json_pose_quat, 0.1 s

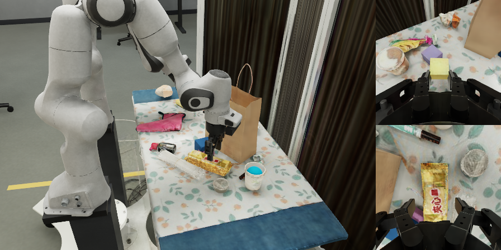R 469 -168 81, -1 0 -100, -62 -79 1, 70. L 467 224 129, 58 -28 -77, -45 -89 -1, 30. Camera 200 -1069 818, 15 82 -55, 98 -18 0
{"right": {"position": [0.469, -0.168, 0.081], "rotation": [0.003, 0.945, -0.327, -0.003], "gripper": 0.070}, "left": {"position": [0.467, 0.224, 0.129], "rotation": [0.073, 0.915, -0.217, 0.333], "gripper": 0.030}}

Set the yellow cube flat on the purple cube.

{"right": {"position": [0.470, -0.168, 0.073], "rotation": [0.002, 0.944, -0.331, 0.004], "gripper": 0.071}, "left": {"position": [0.475, 0.224, 0.126], "rotation": [0.073, 0.915, -0.217, 0.332], "gripper": 0.000}}
